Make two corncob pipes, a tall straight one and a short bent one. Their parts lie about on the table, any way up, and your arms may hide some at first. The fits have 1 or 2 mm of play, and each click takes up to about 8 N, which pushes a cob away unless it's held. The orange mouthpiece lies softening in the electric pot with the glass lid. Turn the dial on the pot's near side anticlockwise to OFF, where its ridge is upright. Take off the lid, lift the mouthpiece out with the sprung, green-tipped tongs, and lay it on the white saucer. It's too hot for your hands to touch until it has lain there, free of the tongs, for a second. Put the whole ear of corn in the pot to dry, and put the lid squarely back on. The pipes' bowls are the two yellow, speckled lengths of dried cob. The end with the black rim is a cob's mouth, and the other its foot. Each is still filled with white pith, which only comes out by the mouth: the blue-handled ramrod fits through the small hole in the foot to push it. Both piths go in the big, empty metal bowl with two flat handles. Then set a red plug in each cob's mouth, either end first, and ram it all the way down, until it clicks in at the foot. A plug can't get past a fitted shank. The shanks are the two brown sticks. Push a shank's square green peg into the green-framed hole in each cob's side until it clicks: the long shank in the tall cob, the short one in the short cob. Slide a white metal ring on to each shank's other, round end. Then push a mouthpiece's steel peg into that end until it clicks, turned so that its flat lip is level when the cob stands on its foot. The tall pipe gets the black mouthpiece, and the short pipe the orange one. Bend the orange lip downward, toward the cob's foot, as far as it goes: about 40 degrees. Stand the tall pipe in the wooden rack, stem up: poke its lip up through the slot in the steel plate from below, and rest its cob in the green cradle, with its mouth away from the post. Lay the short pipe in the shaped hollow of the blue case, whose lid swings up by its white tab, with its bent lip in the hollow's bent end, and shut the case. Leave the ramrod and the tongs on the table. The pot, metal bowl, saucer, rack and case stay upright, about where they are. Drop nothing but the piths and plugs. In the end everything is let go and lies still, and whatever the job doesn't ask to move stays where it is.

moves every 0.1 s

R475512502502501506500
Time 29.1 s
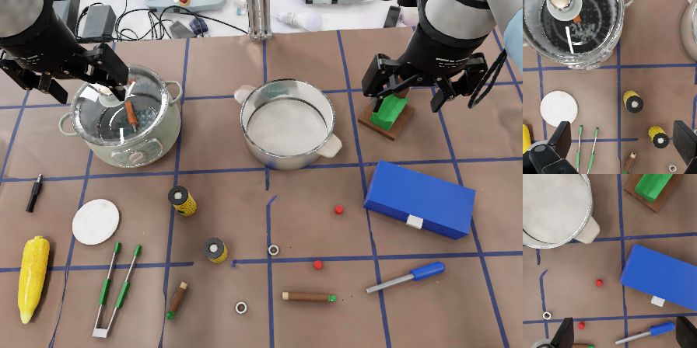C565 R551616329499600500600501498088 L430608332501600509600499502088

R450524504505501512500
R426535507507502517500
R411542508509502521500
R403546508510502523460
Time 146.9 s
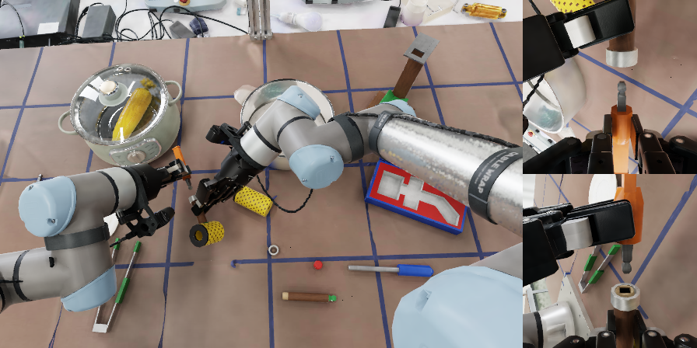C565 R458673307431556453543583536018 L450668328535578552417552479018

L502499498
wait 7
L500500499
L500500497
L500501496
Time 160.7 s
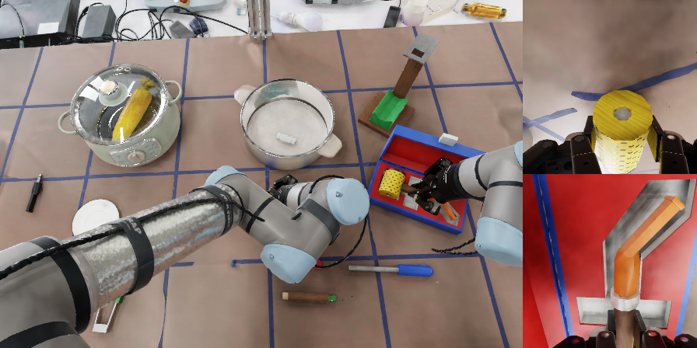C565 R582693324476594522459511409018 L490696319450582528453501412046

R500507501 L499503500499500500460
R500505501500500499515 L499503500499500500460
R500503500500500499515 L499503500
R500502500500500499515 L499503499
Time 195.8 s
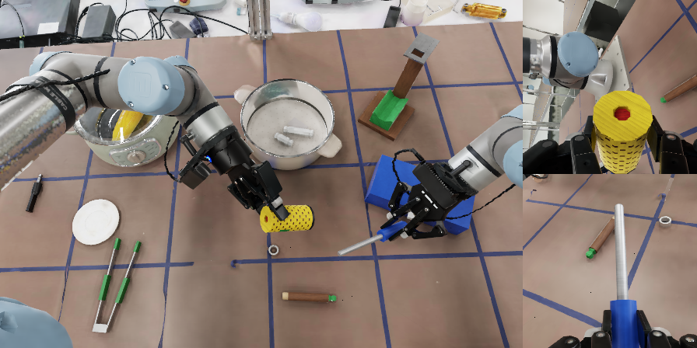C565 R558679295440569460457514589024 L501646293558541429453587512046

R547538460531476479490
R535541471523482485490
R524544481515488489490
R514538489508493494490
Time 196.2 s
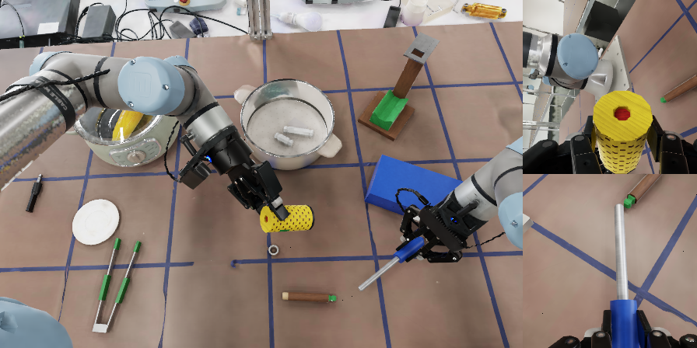C565 R569690286459586470441501581024 L501646293558541429453587512046

R507532494504497497490
R504524497
R502518498
R501512499
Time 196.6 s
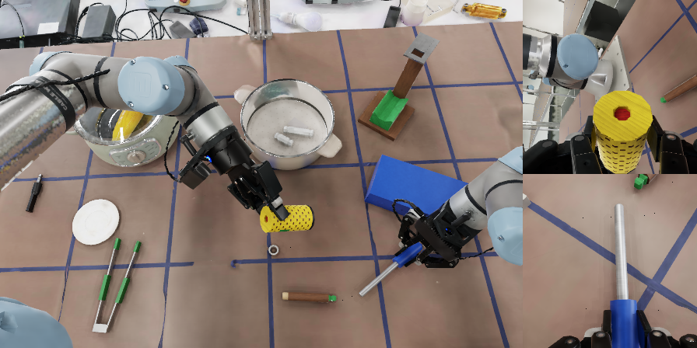C565 R570696285461587471440500580024 L501646293558541429453587512046

R501508499
R501505500500500500522
R501504500500500500522
R501503500500500500522
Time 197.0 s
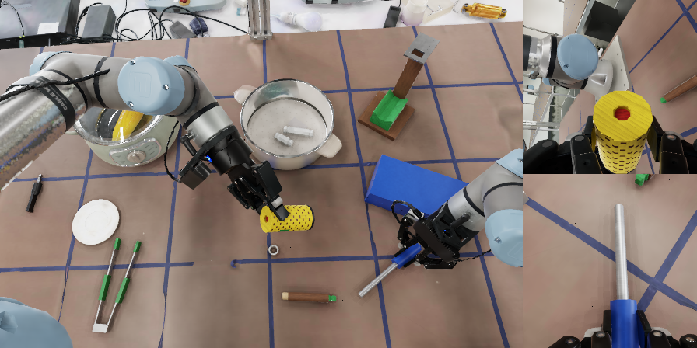C565 R570697285461588471440500580025 L501646293558541429453587512046

R501502500500500500522
R501501500500500500522
R501501500500500500506
hold
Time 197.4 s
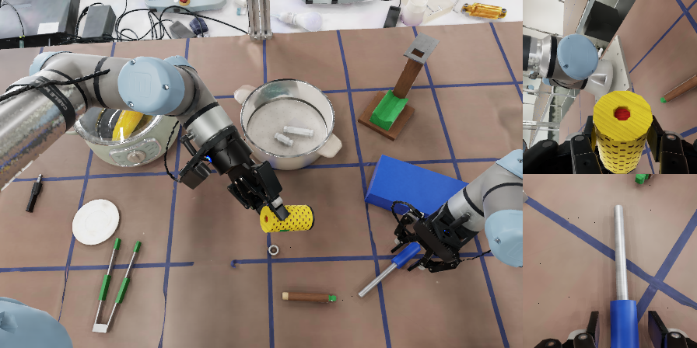C565 R570698285461588471440500580046 L501646293558541429453587512046

hold
R500482500
R500465499500499500500
R490460496501487500500
R481462493502475500500
R469472488503460500500
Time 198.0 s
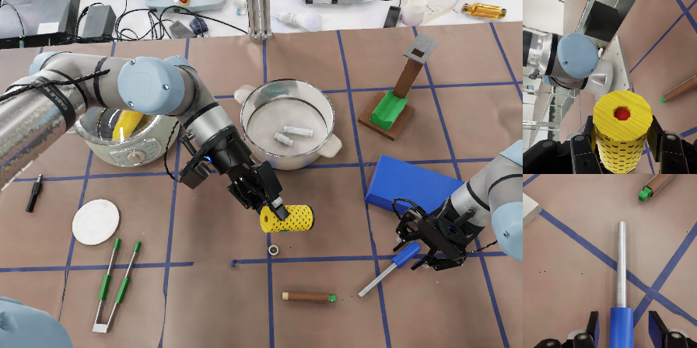C565 R568690284464588469433499574047 L501646293558541429453587512046

R461482484504449501500
R455489482504442501500 L488504508502508497490
R452494481504438501500 L475508516504516494490
R450496481504436501500 L471510519504518494490
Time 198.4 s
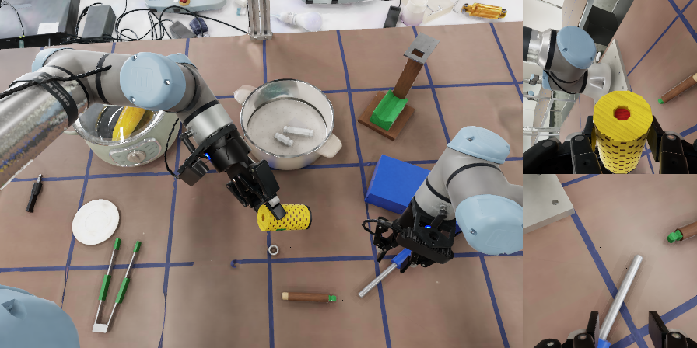C565 R558687280480589459407497537047 L499647295555541427455588516046

R450498481504435501500 L470510519504518494490
R449498481504434501500 L478507514503513495490
R449498481505434501500 L486505509502508497490
R449498482505433501500 L492503506501504498490
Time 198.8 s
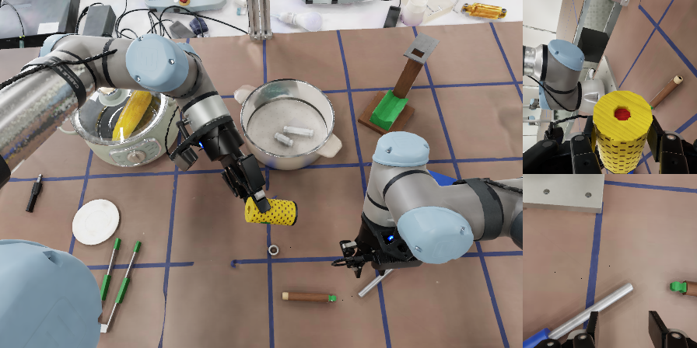C565 R548686276500590456401495490047 L493649298547541422461589523046

R449498482505433501500 L496501503
R448498483505434501500 L498501502
R448498483504434501500
R447498483504434501500
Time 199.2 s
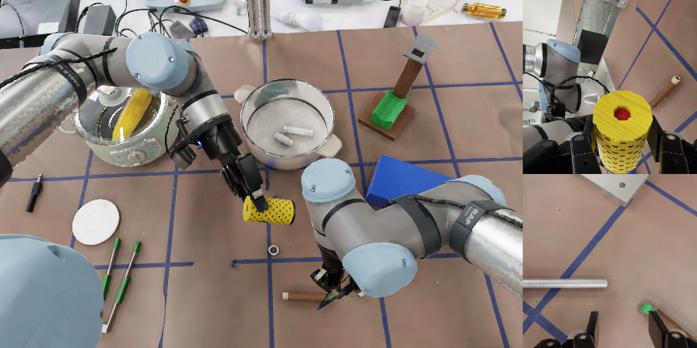C565 R536686272521592467421496439047 L492649299546541421462589524046

R447498483504434501500
R450498484504438501500
R453498485504442501500
R462498488503454501500
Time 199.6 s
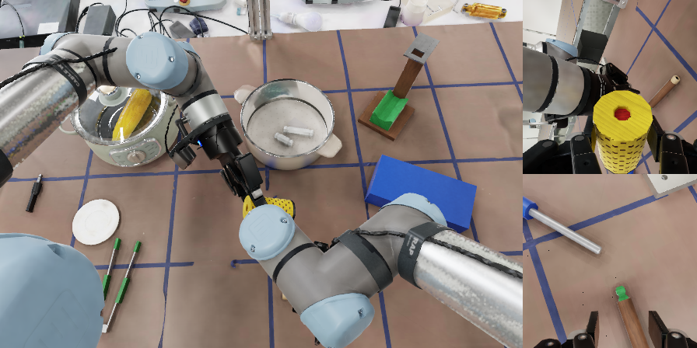C565 R524686268534593485464498407047 L492649299547540421462590524046

R470498490503464501500
R480499494502476501500
R488499496501486501500
R494500497501492500500
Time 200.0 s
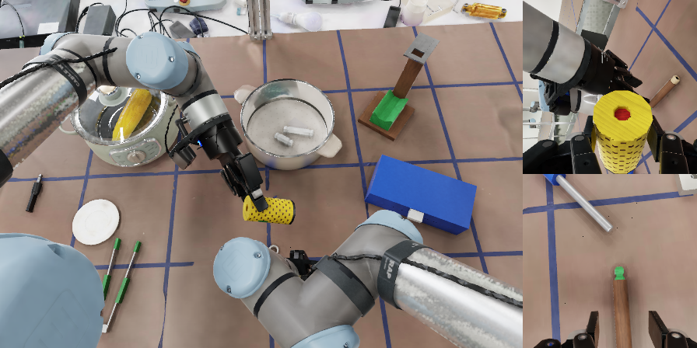C565 R517686266536593497491500400047 L492649299547540421462590524046

R497500498500496500500
R498500499
hold
hold
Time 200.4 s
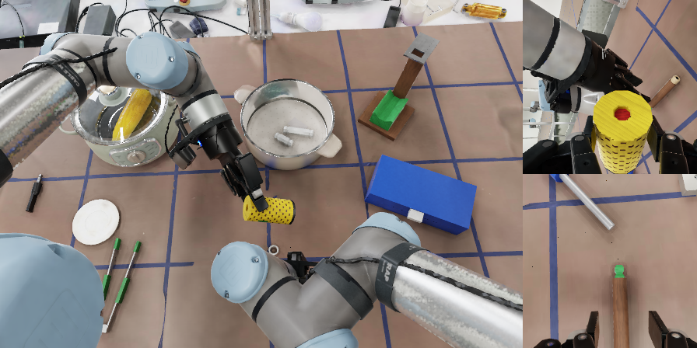C565 R517686265536593498495500400047 L492649299547540421462590524046

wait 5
R501514500
R501528500
R501537500
R501542499
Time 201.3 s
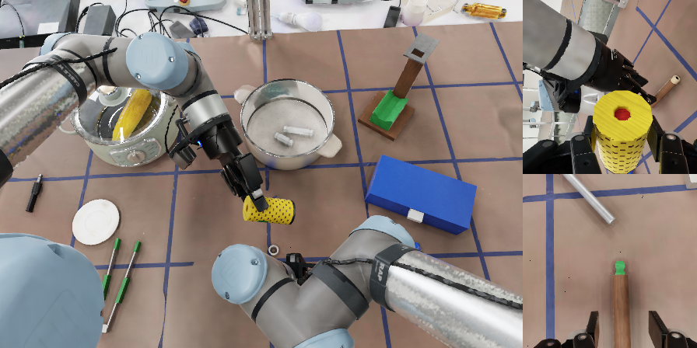C565 R516691266536593498495500400047 L492649299547540421462590524046

R501536499
R501529499
R501519500500500500460
R501512500500500500460
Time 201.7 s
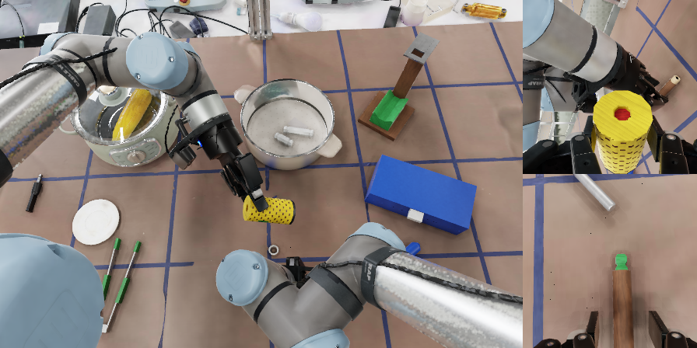C565 R516698265536593498495500400047 L492649299547540421462590524046

R501507500500500500460
R501504500
R501502500500500500463
R501501500500500500477
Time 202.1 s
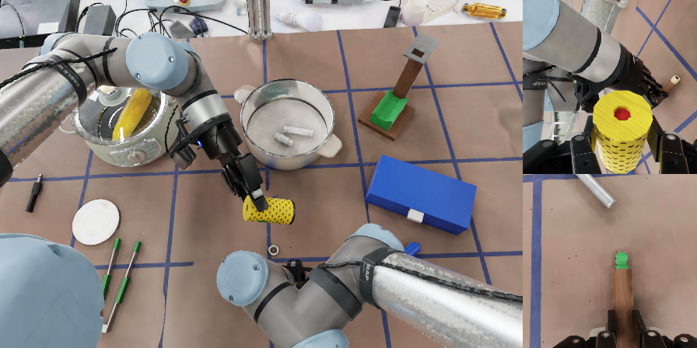C565 R516699265536593498495500400018 L492649299547540421462590524046

R501501500500500500483
R501501500500500500483
R501485500500500500483
R500470500
R496458501503491500490
R490449502506482501490
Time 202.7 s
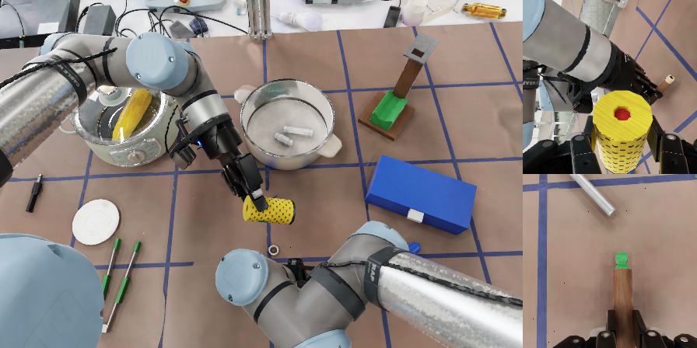C565 R516694266536593499497500400017 L492649299547540421462590524046

R481448503511467502490
R474449504515454503490
R468451505519445504490
R465452505521439505490
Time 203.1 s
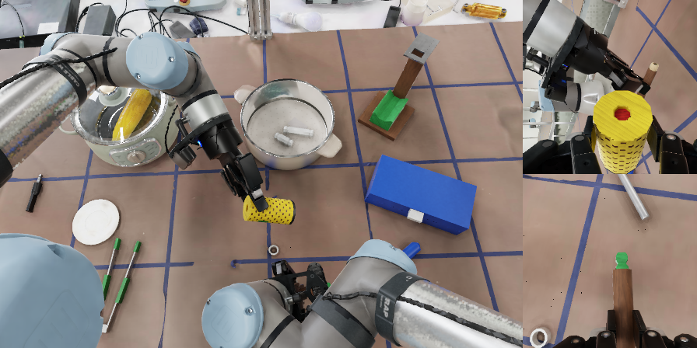C565 R511682267530593521530512405017 L492649299547540421462590524046

R463452505522436505490
R462452505522434504490
R462451504523434504490
R462451503523434504490
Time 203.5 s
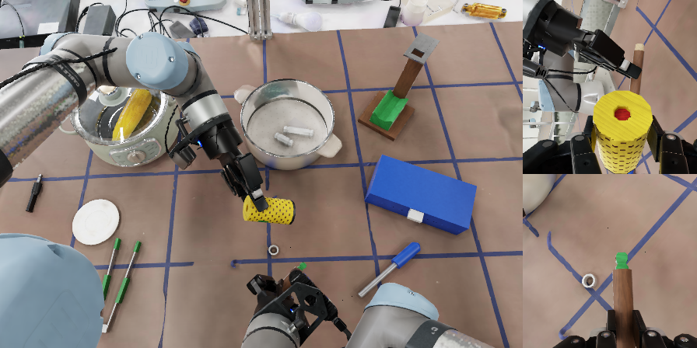C565 R503673268510589545569527433017 L492649299547540421462590524046

R464452505522436504490
R465454506522439504490
R474461514517452503490
R483468521513465502490
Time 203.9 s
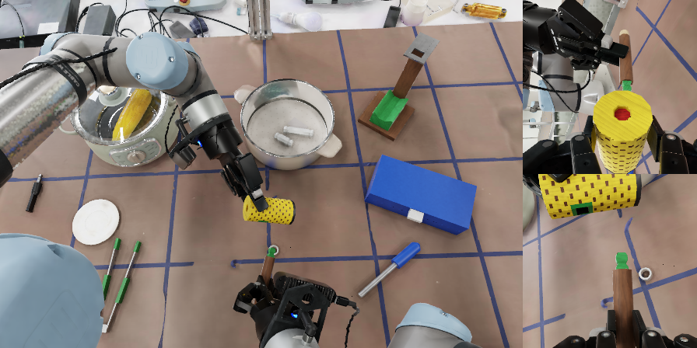C565 R493661270476579557592538486017 L492649299547540421462590524046

R491477523509479502490
R496484522505488501490
R498490516503494501490
R499494510501497500490
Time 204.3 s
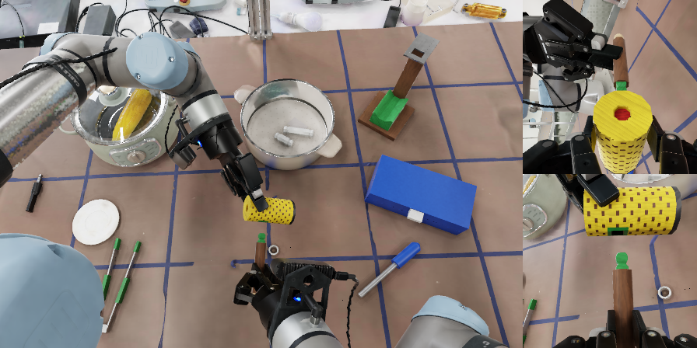C565 R492657275468575558592539500017 L492649299547540421462590524046

R499496506
R499497503
R499498501
hold
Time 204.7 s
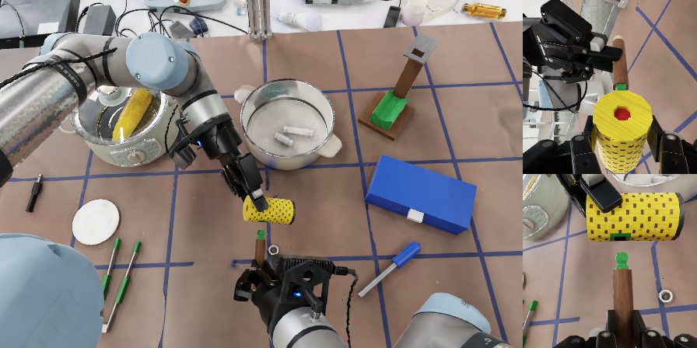C565 R492656276468575557592539501017 L492649299547540421462590524046

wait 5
R501500502
R501499505
R501499506
R501498507
